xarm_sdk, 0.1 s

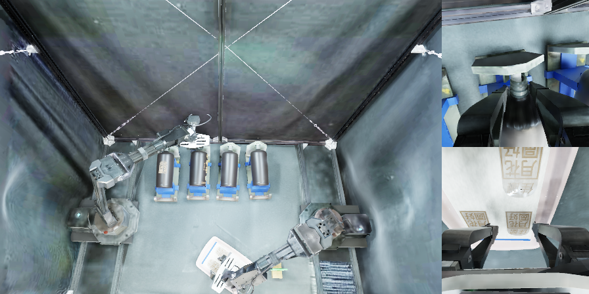R -175 10 20, 24 34 -91, -83 55 -2, 47. L 333 103 126, 20 -22 -95, -7 -97 21, 24. Camera -227 -1 1260, 45 0 -89, 2 -100 1
right.set_servo_cartesian([-175.0, 9.8, 19.9, -179.1, 24.4, -123.0])
right.set_gripper_position(662)
left.set_servo_cartesian([332.8, 102.5, 125.7, 167.3, -12.1, -1.4])
left.set_gripper_position(333)

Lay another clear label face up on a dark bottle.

right.set_servo_cartesian([-173.1, 7.8, 11.4, -179.0, 24.4, -123.4])
right.set_gripper_position(663)
left.set_servo_cartesian([331.5, 97.2, 130.2, 188.6, -12.7, -1.9])
left.set_gripper_position(163)
